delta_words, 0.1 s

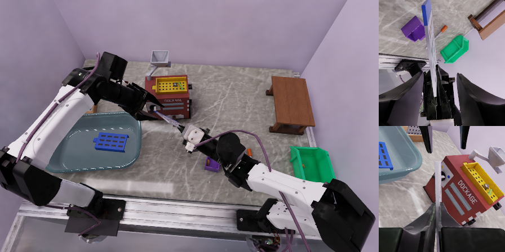R -24 625 349, -83 0 56, 49 -49 72, 4. L -106 591 395, 57 79 24, 48 -55 68, 40. Camera 849, 1 87 50, 100 -1 0

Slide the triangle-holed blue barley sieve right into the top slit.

R right 0 close 4 L right 11 down 15 away 2 tipnear 1 ccw 1 open 1
